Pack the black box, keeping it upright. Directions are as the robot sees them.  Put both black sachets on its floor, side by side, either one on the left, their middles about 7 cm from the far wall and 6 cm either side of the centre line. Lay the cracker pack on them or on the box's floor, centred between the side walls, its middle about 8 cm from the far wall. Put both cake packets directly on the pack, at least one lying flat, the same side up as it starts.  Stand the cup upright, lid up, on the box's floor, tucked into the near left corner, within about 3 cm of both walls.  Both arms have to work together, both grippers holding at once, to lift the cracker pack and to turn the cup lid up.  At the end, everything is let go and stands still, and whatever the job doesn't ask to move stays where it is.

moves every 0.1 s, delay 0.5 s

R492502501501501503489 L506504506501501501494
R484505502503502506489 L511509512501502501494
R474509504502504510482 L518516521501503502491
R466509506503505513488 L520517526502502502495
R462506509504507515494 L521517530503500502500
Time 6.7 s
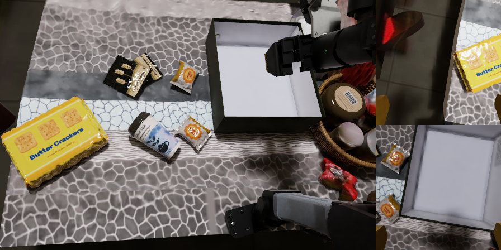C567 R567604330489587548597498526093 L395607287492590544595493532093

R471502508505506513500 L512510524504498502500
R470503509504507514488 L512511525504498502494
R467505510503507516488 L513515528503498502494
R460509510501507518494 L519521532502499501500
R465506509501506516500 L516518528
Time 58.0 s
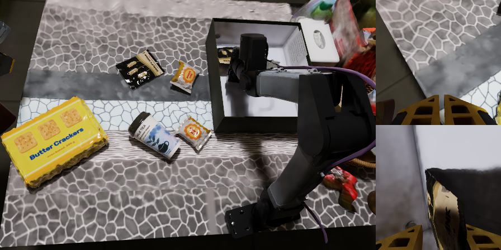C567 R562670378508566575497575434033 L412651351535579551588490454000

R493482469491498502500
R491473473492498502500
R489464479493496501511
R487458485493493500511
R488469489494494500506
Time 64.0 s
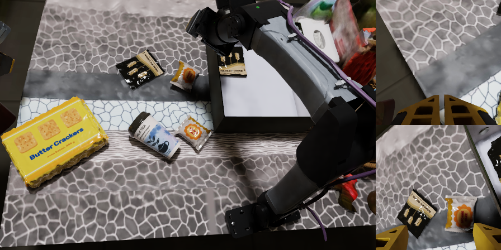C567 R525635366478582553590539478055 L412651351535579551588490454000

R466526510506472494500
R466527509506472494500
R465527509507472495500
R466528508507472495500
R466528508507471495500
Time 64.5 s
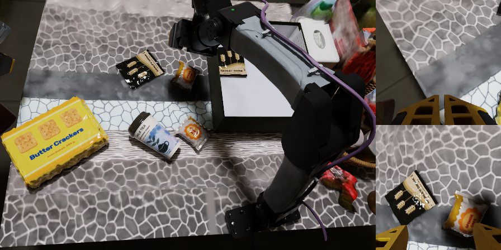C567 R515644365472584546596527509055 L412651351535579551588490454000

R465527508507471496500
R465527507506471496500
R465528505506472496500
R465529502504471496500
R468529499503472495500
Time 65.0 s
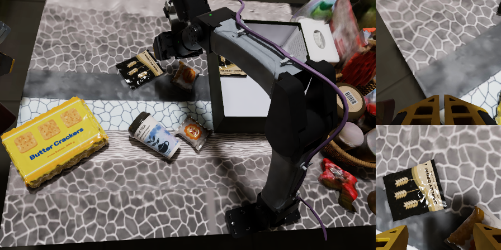C567 R505653365466585539590517541055 L412651351535579551588490454000

R476524498501479497500
R481523495500482496500
R484523493498483496500
R483523495498484496500
R487524493497487497500
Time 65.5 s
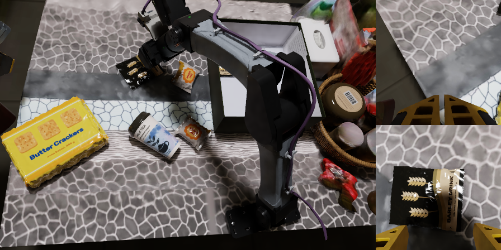C567 R493662367459586532569506572055 L412651351535579551588490454000

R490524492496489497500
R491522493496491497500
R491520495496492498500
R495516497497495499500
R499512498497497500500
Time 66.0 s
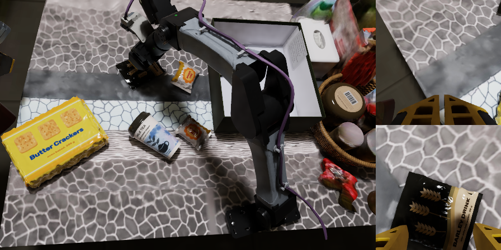C567 R487663367457586529555500584055 L412651351535579551588490454000

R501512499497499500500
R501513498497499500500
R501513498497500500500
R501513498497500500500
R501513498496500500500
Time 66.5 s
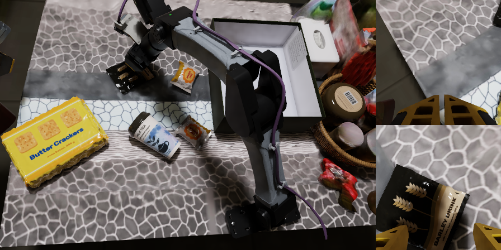C567 R485664367456586526547497588055 L412651351535579551588490454000

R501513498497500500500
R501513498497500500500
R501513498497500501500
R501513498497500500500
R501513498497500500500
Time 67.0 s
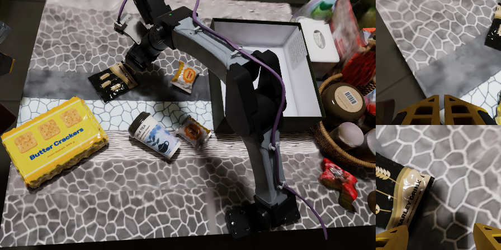C567 R485664367456586526547497588055 L412651351535579551588490454000

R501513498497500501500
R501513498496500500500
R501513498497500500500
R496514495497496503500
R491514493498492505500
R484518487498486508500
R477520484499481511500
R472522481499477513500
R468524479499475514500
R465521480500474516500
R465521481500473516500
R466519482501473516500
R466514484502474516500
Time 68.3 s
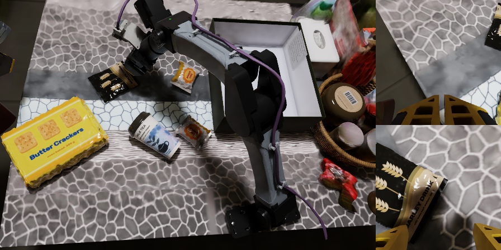C567 R482667364449584520536500593055 L412651351535579551588490454000

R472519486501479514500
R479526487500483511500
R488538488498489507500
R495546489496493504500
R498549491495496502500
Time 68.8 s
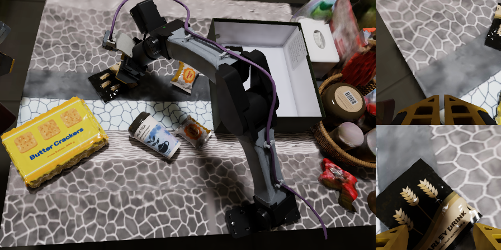C567 R473670358433575505508501600055 L412651351535579551588490454000

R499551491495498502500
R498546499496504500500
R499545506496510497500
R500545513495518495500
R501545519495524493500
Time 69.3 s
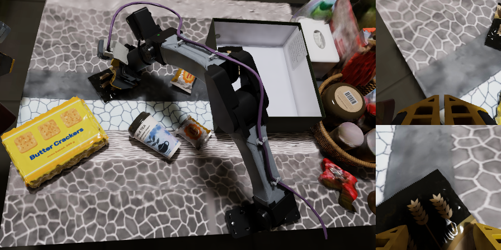C567 R468677356427569496493498600055 L412651351535579551588490454000

R503545524495529494500
R505545526495531495500
R505542530496532497500
R504539534497533498500
R504535532497529498500
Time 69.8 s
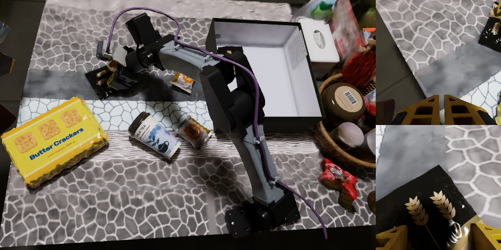C567 R465678359424565503502497600055 L412651351535579551588490454000

R504532530497526498500
R506520522497519497500
R508508515498514496500
R509496508498509497500
R508486505497507497500
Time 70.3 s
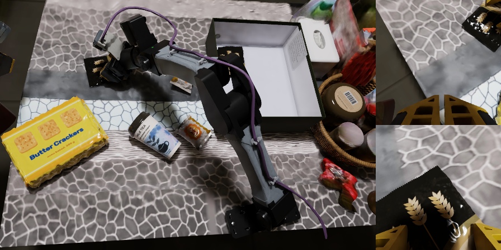C567 R461678368427563526532498595055 L412651351535579551588490454000

R507477503498505498500
R506471503499505498500
R504469503500504500500
R502468505501503501500
R501470505501503502500
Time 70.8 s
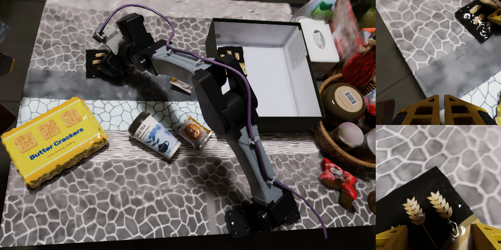C567 R461678372432564534543498590055 L412651351535579551588490454000

R500473505501503502500
R501475505501503502500
R503480504499504502500
R504484503498505503500
R506487503496506503500
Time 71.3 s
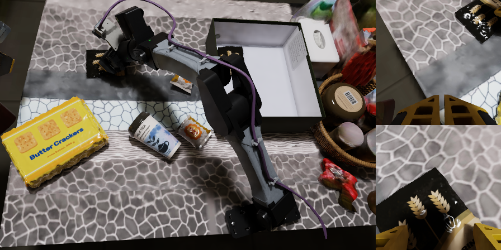C567 R463672372434567534545499589055 L412651351535579551588490454000

R506488504497506503500
R506489504498505503500
R506490505499504502500
R506491505499504502500
R506491504499503502500
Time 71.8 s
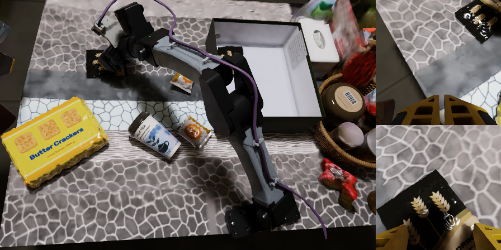C567 R463670371435568533546501589055 L412651351535579551588490454000

R505492504500503502500
R505492504500503502500
R505491505500503502500
R505491505500503502500
R505491505500503502500
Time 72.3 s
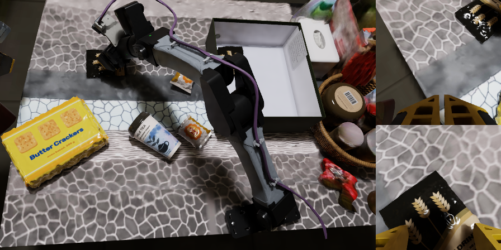C567 R463670371435568533547503588055 L412651351535579551588490454000

R505491505500503502500
R505491505500503502500
R504493503
R503495502
R503499502
R502502502
R502503502
R502502503
R502501503
R502501503
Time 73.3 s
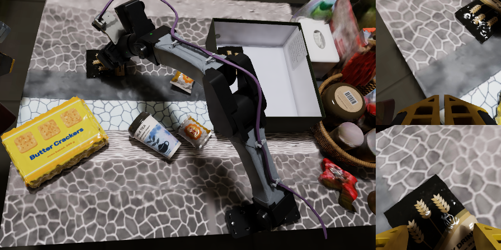C567 R463667371434567534548503587055 L412651351535579551588490454000

R502501503
R502501503
R502502503
R502501503
R502501503
R508503501494505502495
R515505499487510504495
R518503499482514506494
R518498499479516508500
R515494496477516509495
R513493492476515509500
R512494489474515509500
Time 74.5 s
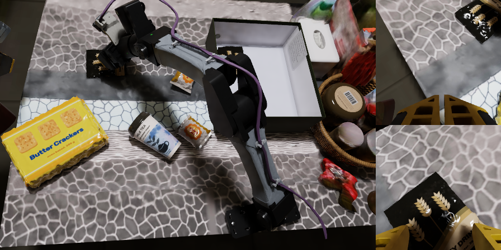C567 R465668370435569533552507585051 L412651351535579551588490454000

R512496487474515509500
R514499487473515508495 L507508506
R514500487473515508495 L515516513
R513501488475514507500 L524518522501499501500
R512502488477513506500 L531522530501498502500
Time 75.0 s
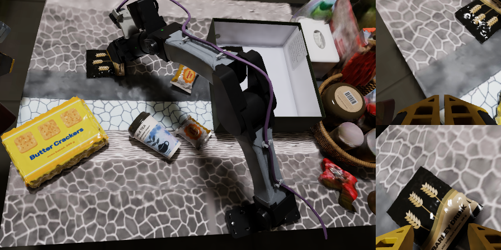C567 R470665372436569532566528570045 L412651351535579551588490454000

R510503489479511506500 L533525532500496502500
R509504489480510506500 L531526534501495502500
R509505490481510505500 L527521536503493502500
R509505490481510505500 L526519537504493502500
R506504491485507504500 L518514531504493501500
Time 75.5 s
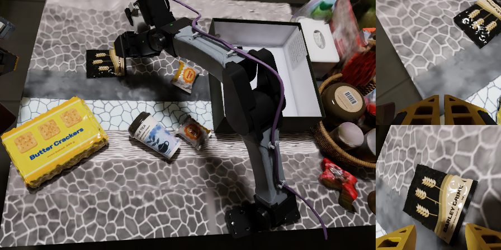C567 R475663370435571527574552542040 L418651354535578552588492453000

R506504491485506504500 L520516531504493501500
R506505491485507504500 L522518532504493501500
R508507491483508504500 L527520536504493501500
R507507491486506503500 L524518529503494500500
R506507492486506504500 L523518527503494500500
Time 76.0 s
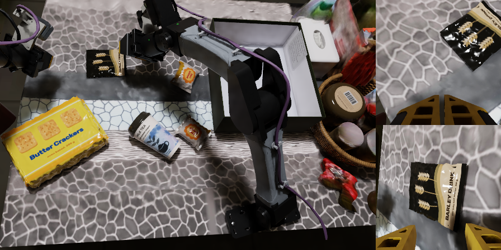C567 R478663369434572523575562523040 L431659362534579552589492454000

R504508492486506504500 L519516527504493500500
R504508492487506504500 L518515529505494500500
R503507494488505503500 L517516526504494500500
R502506495490504503500 L514514521503495500500
R501505496492503503500 L512512519503495500500
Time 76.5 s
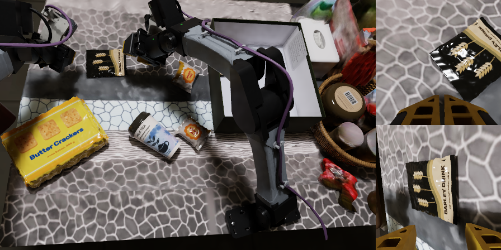C567 R480664369434572520574566506040 L442664369532578554590493457000

R501506496492502503500 L509511518503495500500
R501507495493501502500 L508511517503496501500
R502508496493501502500 L508512516503496501500
R501508496494501502500 L507512514503497501500
R499508497495500502500 L503509510502497500500
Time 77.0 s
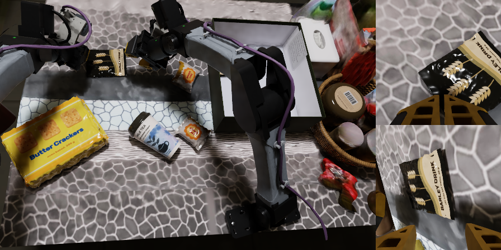C567 R482666368434573518573568492040 L448668375531577556591493460000

R497508498497499502500 L500507506501497500500
R495507499498498502500 L498505505501497500500
R495507499498498502500 L498505505501497501500
R495507499499498502500 L498505505501497501500
R495507499 L498505505501497501500
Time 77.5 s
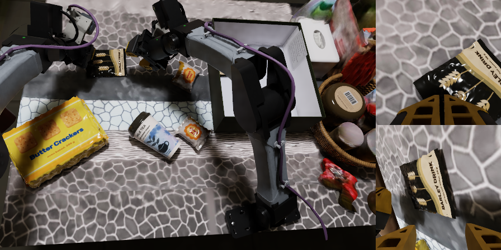C567 R482666368433572517571569487040 L451669378530576557592493461000

R495507499499498501500 L498505505501497501500
R496507499498498501500 L498505505501497501500
R495507499498498501500 L498505505501497501500
R496507499498498501500 L498505505
R495507499498498501500 L499505504
R495507498498498501500 L500505504
R495507499499498501500 L501505503
R496507499499498501500 L501506502
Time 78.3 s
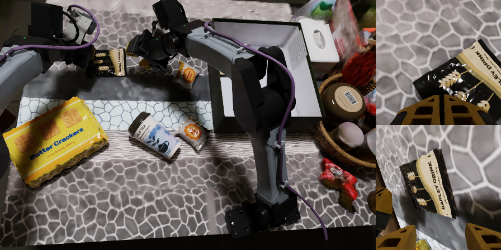C567 R482666368433572517571569486040 L451670378529576558592493463000

R496507499499498501500 L501506502
R496507499499498501500 L502506502
R496507499498498501500 L501506502
R496507499499498501500 L501506502
R496507499499498501500 L502506502
R488514501 L500516501
R481522503500498502500 L499526500499500500500
R481531503 L495535500498499500500
R484540500499498501500 L492543498496499500500
R488545494497498499500 L492540497496499500500
R493547491496498498500 L494531497
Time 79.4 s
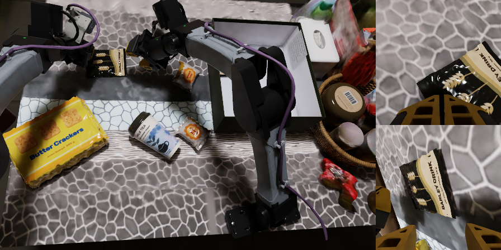C567 R482666368433572517571569486040 L450669379528576559593493464000

R496548490496498498500 L497511500500499500500
R497549490495498498500 L499496503502500500500
R497547491496499498500 L499496502
R496543491496499498500 L499497501
R497532493497499498500 L499497501
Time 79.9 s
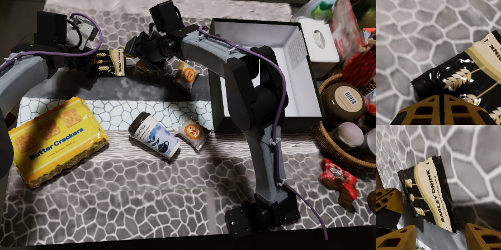C567 R479671370432571518569571487040 L450678378528577558593493464000

R498527493496498498500 L499497501
R499524493496498498500 L499497501
R499523494497498498500 L499497501
R499520494497498498500 L499497501
R499517494496498498500 L499497501
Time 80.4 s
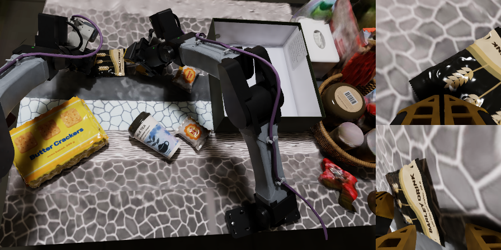C567 R479676370431570519569571487040 L450678379528576558593493464000

R499514494496498498500 L499498501
R499511494496498498500 L499498500
R499508493497498498500 L499498500
R499508494497498498500 L499498500
R499508494496498498500
R499508494496498498500
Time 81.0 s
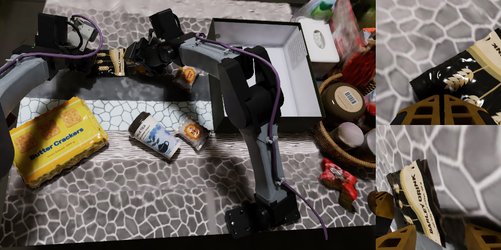C567 R479676370431570519569571487040 L450678379528576559593493464000

R499508494497498498500
R498508494497498498500
R498508494497498498500
R498508494497498498500
R498508495497498498500
R498508494497498498500
R498508495497498498500 L499498500
R498508495498498499500 L499498500
R498508495498498499500 L499498501
R498508495498498499500 L499497501
R498508495498498499500 L500497501
R494511495498498499500 L500502501
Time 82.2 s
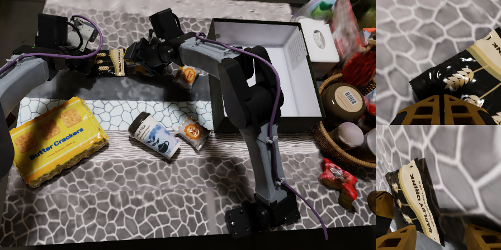C567 R479676370431570518569571486040 L450678379528576558593493464000

R491514496498498499500 L500508501
R487514498498499499500 L499514497498500500500
R483514498497499499500 L499519494496499500500
R482517498497499498500 L498523491494499501500
R483519497496499497500 L498528488492499501500
R485519497496500499500 L498527488492499501500
R487519498496501500500 L498526488492500501500
R488516498498501506500 L498523490493500501500
R486512499500500512500 L498520492494500501500
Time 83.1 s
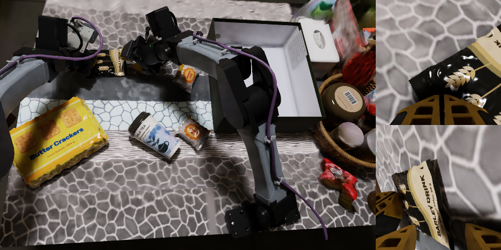C567 R476675371430569519568572488040 L450679379528576559593493464000

R483507499502499516500 L498520492494500501500
R482504498502498518500 L499520492494500501500
R482503499501499515500 L500520492494500501500
R482503499501499512500 L501520492494500500500
R482503499501498509500 L502520492494500500500
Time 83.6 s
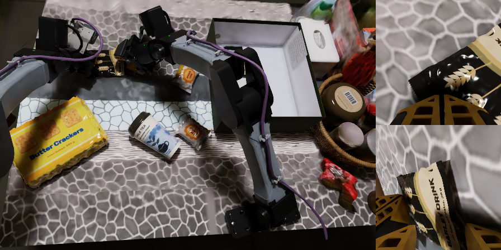C567 R471675372428566519565575487040 L450680378528576559593493464000

R481505499501498507500 L503520491494501500500
R483506497500497505500 L503520491493501500500
R484504497501497504500 L503520491493501500500
R488505496501497504495 L504520491494501500500
R491507496501497504495 L504520491494501500500
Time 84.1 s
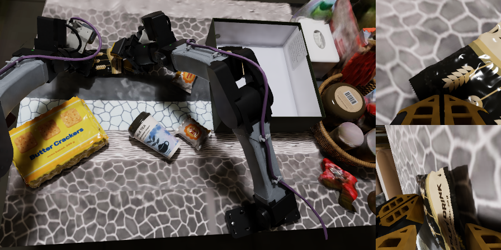C567 R468673373419555521554583488040 L448680379527576559594494465000

R494509496501497504490 L504520491493501500500
R496511496501497503490 L504520491493501500500
R496510496501497503490 L501505493495501500500
R496508496501497503490 L499491496497501500500
R496507496501497503490 L499491496496501500500
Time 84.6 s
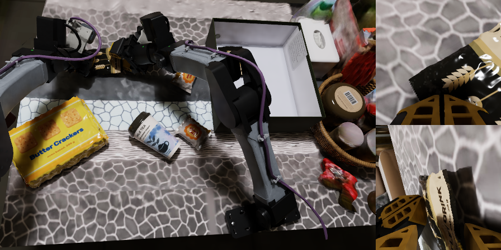C567 R467673373418554521552584487035 L448680379527576559594494465000

R496504497502497503490 L496478498498501499500
R496502497502498503492 L493465501499501499500
R497503497501498502494 L494463502
R502499496500498502495 L491455497
R507495494499499501495 L490452489501503499500
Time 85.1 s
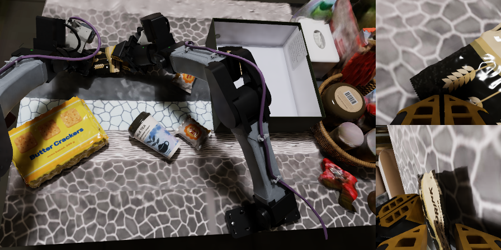C567 R467674372418554521552584487019 L448680379527576559594494466000

R512489493499499500495 L487455476500504499500
R516482492498499500495 L485461466499504499500
R515483493 L490477467497504499500
R516476495 L491482467496504499500
R515469497 L492484465496504498500
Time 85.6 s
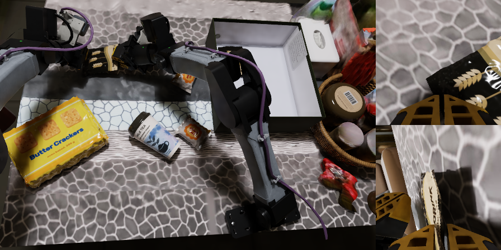C567 R467673372417552520551586489006 L443673380525576560595494468000

R512466497 L493486465496504498500
R509456499502498502505 L491479467497504498500
R508452500503498502500 L491475470499504499500
R507453501503498502500 L494479470498505499500
R505452504504498503500 L496484472497505499500
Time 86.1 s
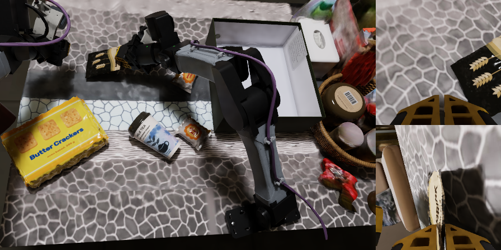C567 R471668369417553519551585486003 L436660370525576560595494468000

R503452505505499504500 L499489477497505498500
R502460505505499503500 L502495481496504498500
R501476503504499502500 L505499486497504498500
R501488503503498502500 L507500491497504499500
R501495502502498501500 L507500494498504499500
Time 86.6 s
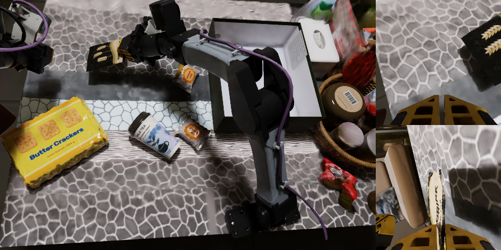C567 R473656369417553519551585486003 L429651360525575561595494468000

R500498502502498501500 L507499496498504499500
R500500501 L507499497499504499500
R500503501 L507499497499504499500
R500506501 L508499498499504499500
R499509501 L508499499499504499500
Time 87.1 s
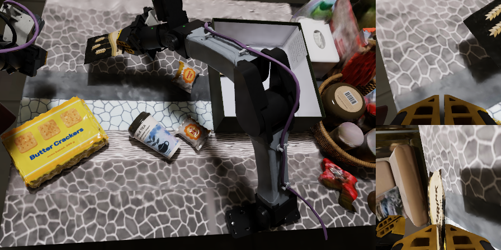C567 R473651369417552519551585488003 L428650358525575561595494468000

R499509501 L508499499499504499500
R499508501 L508499499499504499500
R499507501 L508499499499504499500
R499507502 L508499499499504499500
R499506502 L507499499499503499500
R499506502 L504499499
R499506502 L503500500
R499506502 L502500499
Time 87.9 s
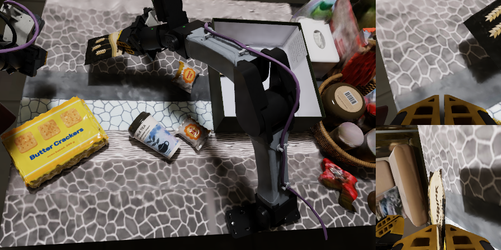C567 R473651369417552519551585488003 L428650358526575561594494468000

R499506502
R499506502
R499506502
R499506501
R500507501
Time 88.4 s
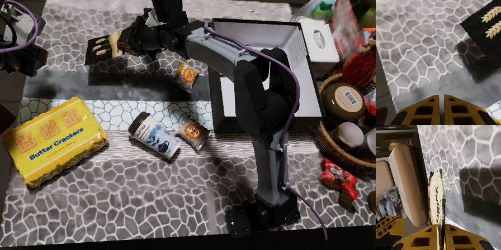C567 R473651369417552519551585488003 L429650358527575560594494466000

R501508501
R501508501
R501508501
R501508501
R509502503500503499500
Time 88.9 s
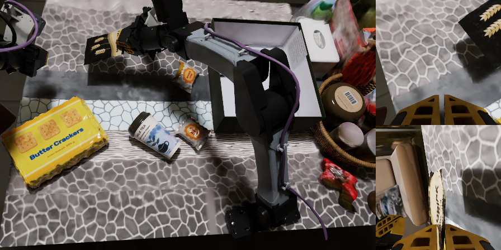C567 R472651369416550520550586491003 L429649357527575560594493466000

R518496505501506500500
R531490505500511499500
R541477507501515499500
R533463510504514500500
R532451512506515500500
R535454511505516499500
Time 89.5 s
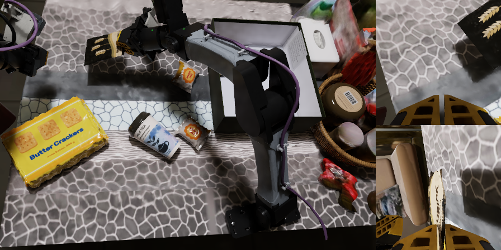C567 R473653369416551519550586490003 L429649357527575560594493466000

R535466506502516498500
R541469505500518497500
R544471504498520496500
R539472502498518496500
R541468503498518496500
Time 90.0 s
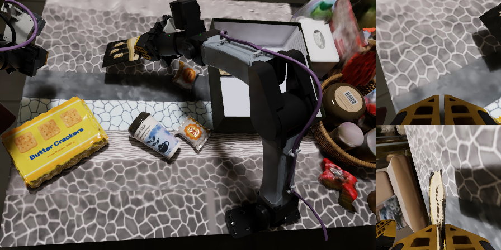C567 R487652369421554528551584481003 L429649357527575560594493466000

R543467502498519496500
R540473500497518496500
R545471499497520496500
R549468499497522496500
R555464499497524496500
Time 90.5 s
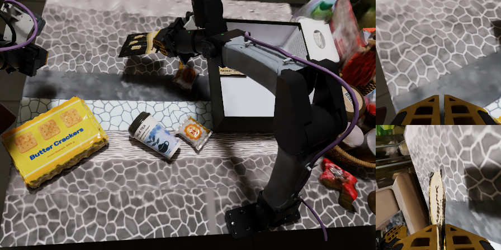C567 R499645370427556540549583472003 L429649357527575560594493466000

R558458501498525496500
R559455501499526497500
R558454501499526497500
R558452501499526497500
R558449501500526498500
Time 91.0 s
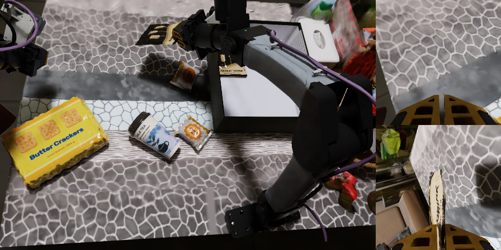C567 R512637371436558550545581463003 L429649357528575560594493466000

R557451499501525498500
R555455496501524498500
R545464494500520498500
R545466494500520498500
R547466494501521498500
